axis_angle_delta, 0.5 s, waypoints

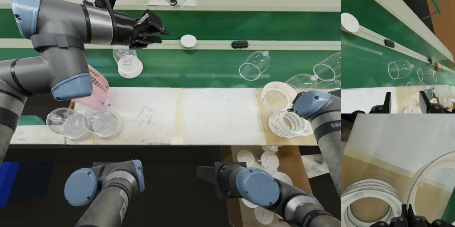R 301 -544 171, 20 6 -98, 90 38 20, 3. L 458 27 419, 42 -76 -50, -9 -58 81, 41. Camera 77 2 758, 33 -1 -94, 0 -100 1

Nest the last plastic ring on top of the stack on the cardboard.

right position: -9.9 -5.4 1.9; rotation: 0.02 -0.09 -1.00 37.3; gripper: 0.0
left position: 0.0 0.0 0.0; gripper: 4.0
